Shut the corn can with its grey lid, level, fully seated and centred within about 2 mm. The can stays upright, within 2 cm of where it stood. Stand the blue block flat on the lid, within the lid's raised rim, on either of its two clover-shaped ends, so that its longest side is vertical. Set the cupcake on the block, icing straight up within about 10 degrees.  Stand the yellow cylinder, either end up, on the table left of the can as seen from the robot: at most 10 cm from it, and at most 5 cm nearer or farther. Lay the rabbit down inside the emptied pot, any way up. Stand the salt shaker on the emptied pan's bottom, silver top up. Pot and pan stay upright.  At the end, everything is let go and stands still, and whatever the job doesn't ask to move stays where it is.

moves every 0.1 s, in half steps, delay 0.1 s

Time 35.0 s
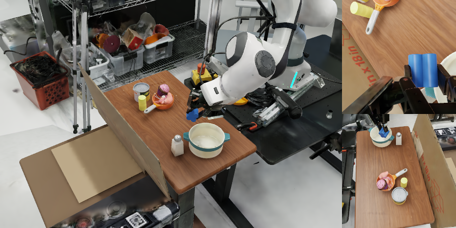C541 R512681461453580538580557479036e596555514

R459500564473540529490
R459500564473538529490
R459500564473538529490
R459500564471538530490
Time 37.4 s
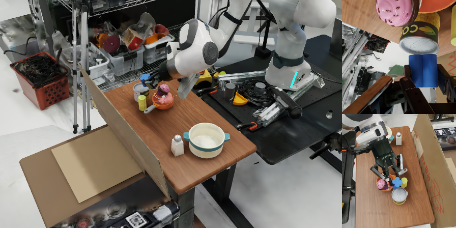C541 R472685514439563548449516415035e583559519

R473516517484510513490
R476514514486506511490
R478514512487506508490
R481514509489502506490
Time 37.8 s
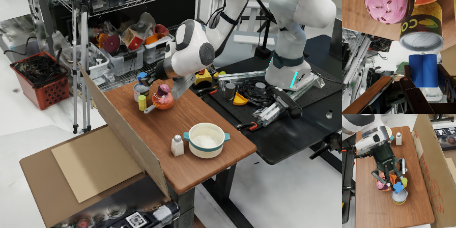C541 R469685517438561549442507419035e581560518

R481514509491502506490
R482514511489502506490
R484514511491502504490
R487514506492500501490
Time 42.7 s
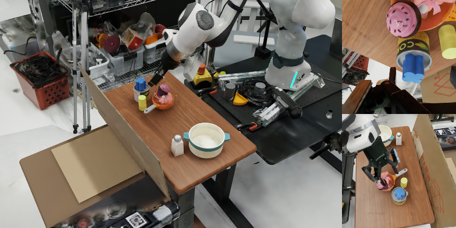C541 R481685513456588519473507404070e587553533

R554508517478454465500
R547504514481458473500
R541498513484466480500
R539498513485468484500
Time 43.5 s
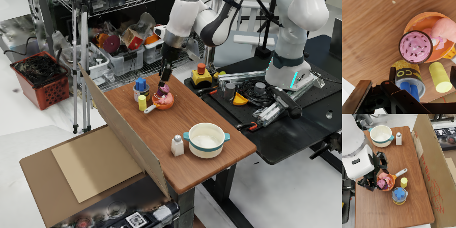C541 R487689515473596493504494400070e587551541

R531498517488476490500
R531496515490480492500
R529496513493484493500
R524494508495490495500
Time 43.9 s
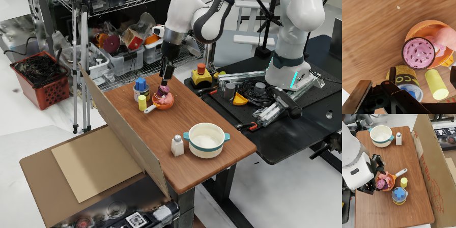C541 R489690517477596486512489401070e587551543

R521492506497492496500
R519490505497496496500
R517490505
R518490507
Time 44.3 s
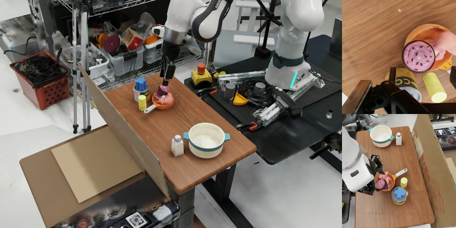C541 R489690517479597485514488402070e587551543

R516490507
R514490508
R513490506
R511494502
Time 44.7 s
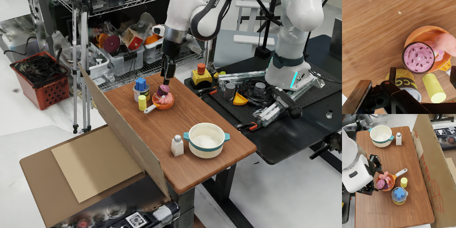C541 R490689517480597484514487402070e588551543

R508498501
hold
hold
hold
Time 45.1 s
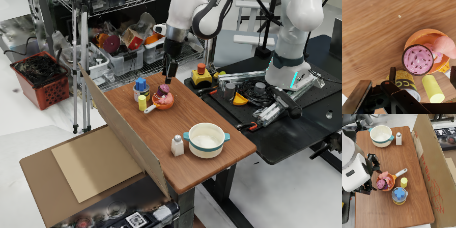C541 R492688517480597484514487402070e589550543

R496502501
R496502501
R496502501
R496502501
R496502501
R496502501
R496502499
R491520496
R489538494500498500500
R484552491
R480560489
R477554488
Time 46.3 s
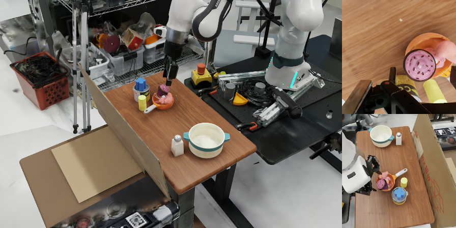C541 R492694518481597484514487402070e586552544

R475546486
R475538484
R477532484
R479526485
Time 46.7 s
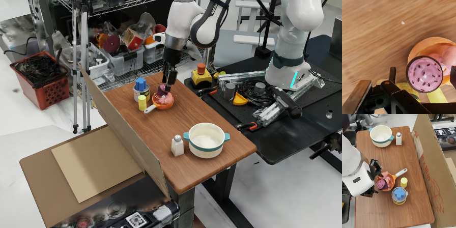C541 R491699517481597484514487402070e581554544

R481522487
R482516489
R484510491
R484508491
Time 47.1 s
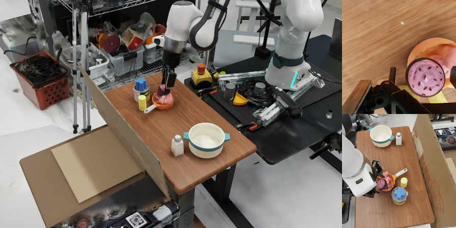C541 R491700517481597484514486402070e579555543

R484506491
R486508490
R488508492
R491506496502498502460
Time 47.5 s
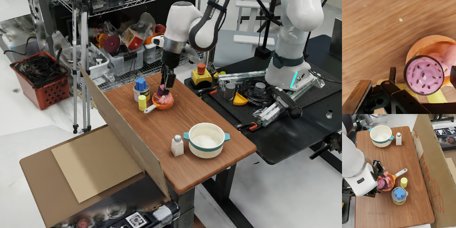C541 R489700515480597484515486402070e579556543

R494504501502500500460
R497500505502500500460
R499498506502500500460
R501498504502500500460
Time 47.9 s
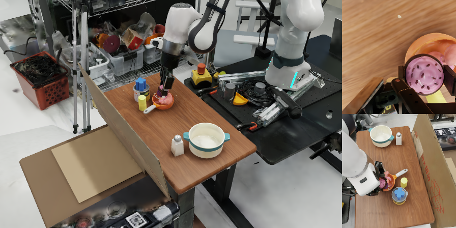C541 R488701515480597484516487402051e577557543

R502498502500502500460
R504498499500502500460
R504498499
R502472500500502498490
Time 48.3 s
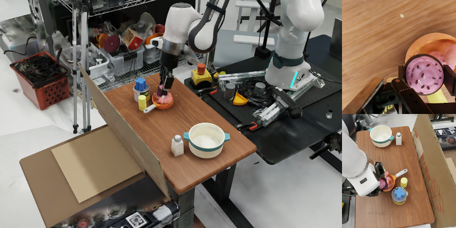C541 R488701515480597484516488402051e578556543

R502446500
R496414503501506486490
R493386505501510473490
R485374509503514461490
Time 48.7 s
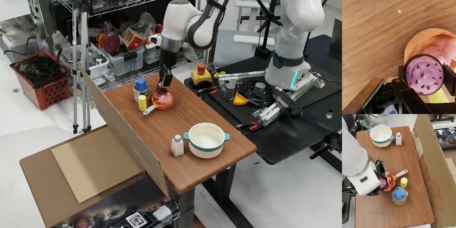C541 R487694515484598485513487402051e581555543

R477374510506518454490
R464396515507520450490
R450418515509520448490
R437458511509518448490
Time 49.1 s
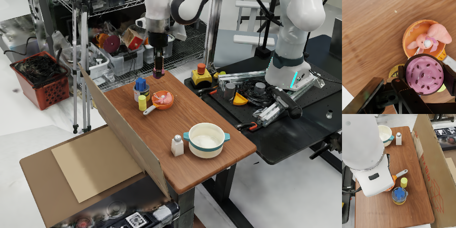C541 R484676518506599489501489401051e582554543

R428494507508516452490
R429518501507514458490
R436532495506510464490
R447530489505508471490
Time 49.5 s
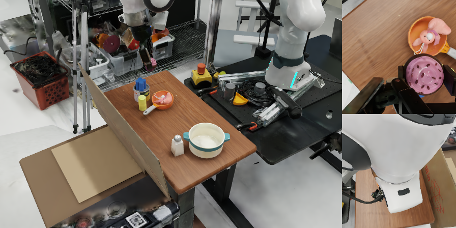C541 R475675521526596492490495401051e568564542

R457520487504506477490
R465510486503504481490
R471504487501504484490
R476500488501502484490
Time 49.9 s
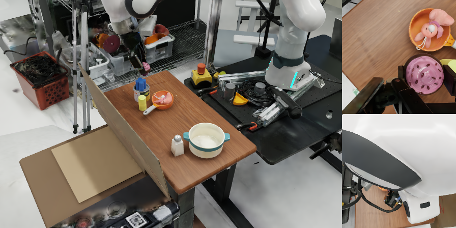C541 R470679520533594494487498401051e560572541

R478500490501502486490
R480500491500502488490
R484500491500502488490
R488498492498500490490
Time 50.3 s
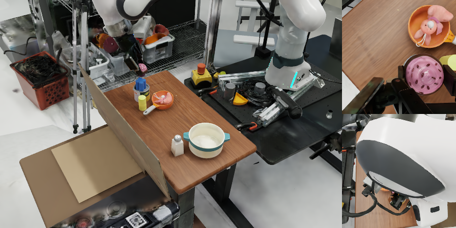C541 R468680520538592495485501401051e555578541

R492496491499500492490
R496492491
R500490490
R502488489
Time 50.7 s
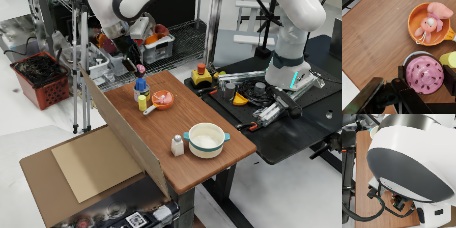C541 R466680520539592495484501401051e553581540

R503490491
R501492492
R501496494
R501500496
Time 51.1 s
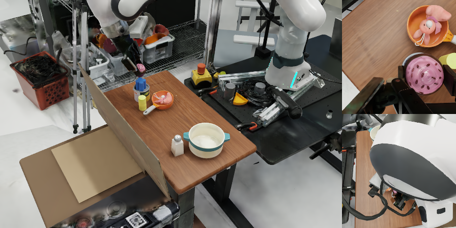C541 R467679520540591495485501401051e553582540

R501500496
hold
hold
R501498496
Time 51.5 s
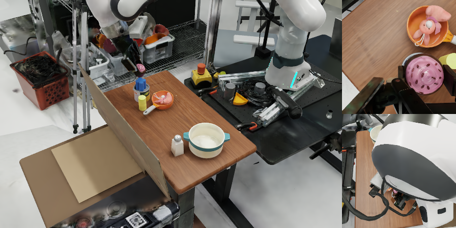C541 R467679520541591495485501401051e552582540

R501498496
R501498496
hold
hold
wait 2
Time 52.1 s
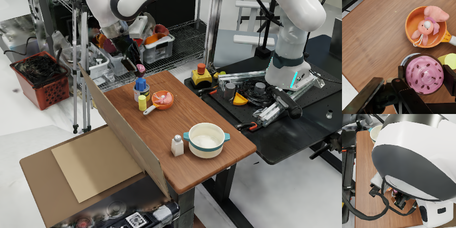C541 R467680519541591494485501401051e552583540

hold
R502510502
R504518499
R504526499
R504532499
R502532500
R500532500
R498524500
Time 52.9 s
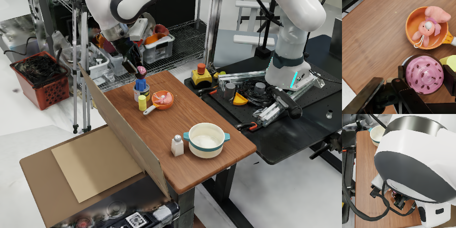C541 R468682519542590494485501401051e552583540

R498518500
R498514500
R498512500
R498512500
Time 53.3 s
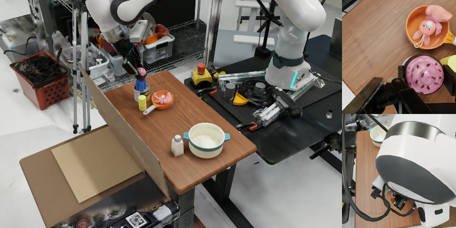C541 R468683519542590494485501401051e551584540

R498512500
R500510500
R502506500
hold
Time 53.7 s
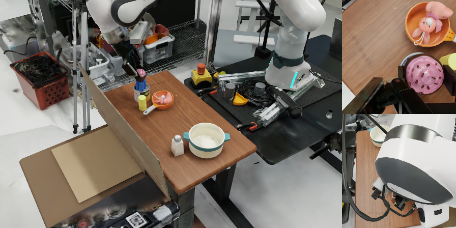C541 R467685519541591494485500401051e551584540

hold
R502500502500500500520
R502500502500500500520
R502500502502500500520
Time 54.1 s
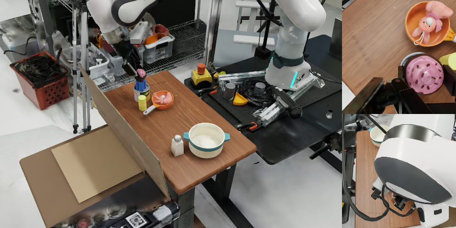C541 R467685519541591494485500401058e552583540

R502498500502500500514
R490470502
R478446504
R464416504
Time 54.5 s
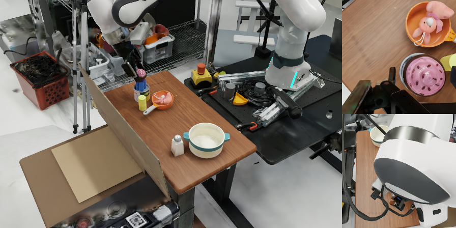C541 R467684519540591494485500401071e552583540

R457396508
R461392507502504498472
R465398506504508499472
R497440496507518503475
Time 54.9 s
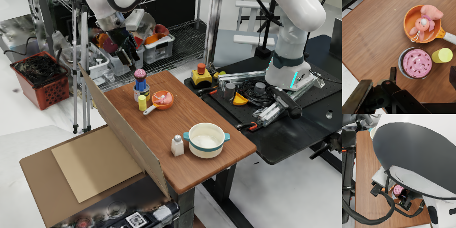C541 R462667519538592494485500401053e553582540

R511474492509520503486
R546502484511530504500
R565522478514538510500
R585534477515546514500
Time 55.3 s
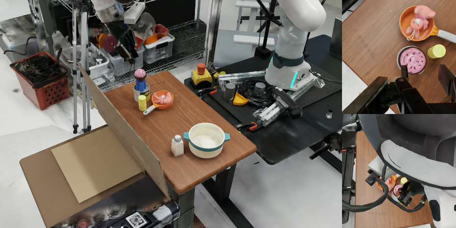C541 R464668517533594492472502404044e558575539

R596544479515548514500
R599552484513550514500
R593562487513550514500
R584566491511550514500
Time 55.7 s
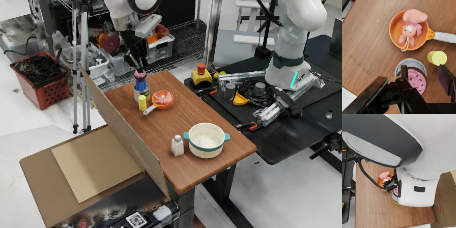C541 R475677513524597491451504413044e567565538

R562548495508536511500
R552540493506532509500
R541534493504530509500
R533532490504530509500
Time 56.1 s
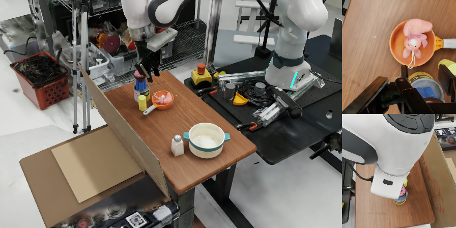C541 R481685512518598490440503420044e572561538

R527524491503526508500
R523520490503522506500
R518514489503518506500
R514512489503516504500
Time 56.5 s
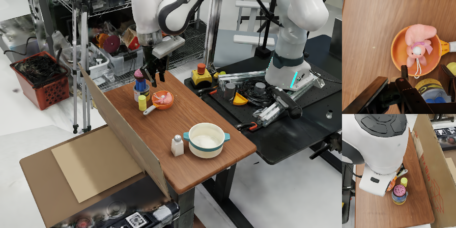C541 R485690512513599490432502427044e575559538

R512510490503516504500
R508508490501514504500
R508508490501514504500
R508508490501514504500
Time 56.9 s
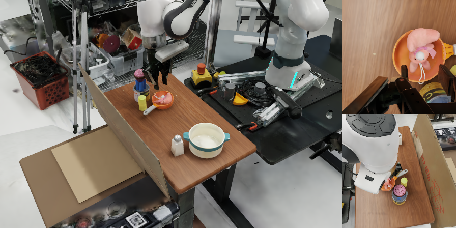C541 R487692512511599489428500430044e576558537

R504504489502512502500
R502500489502508502500
R498496490
R496494491
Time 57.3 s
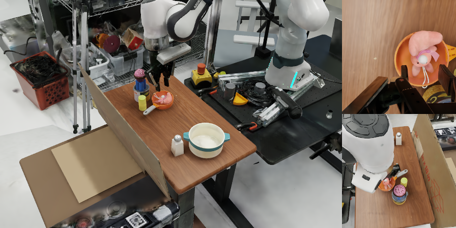C541 R489694511509599490426500433044e576558537

R495492493
R495492493
R495494493
R497496494
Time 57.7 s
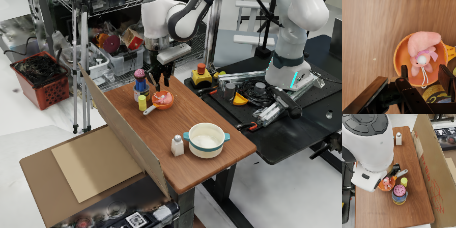C541 R488693511509599490425500434044e577558537

R497498496
hold
R496500503
R496500503
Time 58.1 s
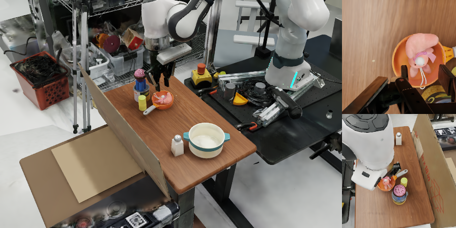C541 R488693510509599490425500434044e577557537

hold
hold
hold
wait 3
R500524498500504498500
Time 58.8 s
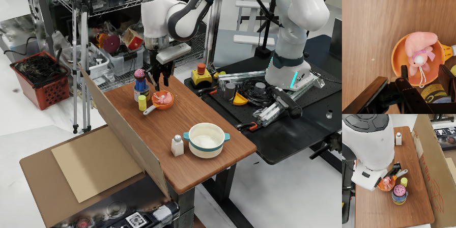C541 R488692510509599490425500434044e577558536

R499544496500508498500
R499560494500508498500
R496570491498506500500
R492564487
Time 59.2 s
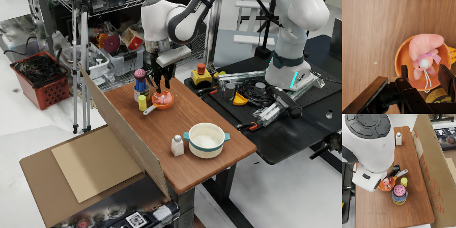C541 R490699511511599491424502436044e574560536

R491556485497504505500
R491544483497504505500
R491536483497504505500
R491528483497504505500
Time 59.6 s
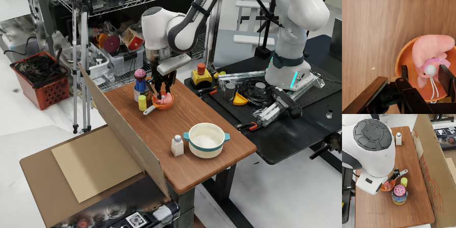C541 R490705511511599491423503436044e571562535

R491526483495504505500
R491520485495504505500
R491514485495504505500
R491510485497502505500
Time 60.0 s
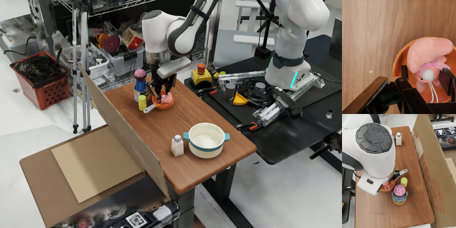C541 R490707510511599491423503436044e570563534

R491508485496502503500
R491508485496502503500
R492508487496502503500
R494508491496502503460
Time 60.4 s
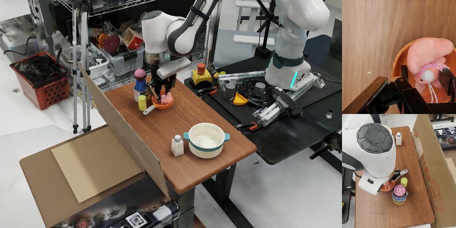C541 R489707509510599490423502436042e569564534

R495506493496502503460
R497502496498502502460
R498500500498500500469
R500498502498500500477
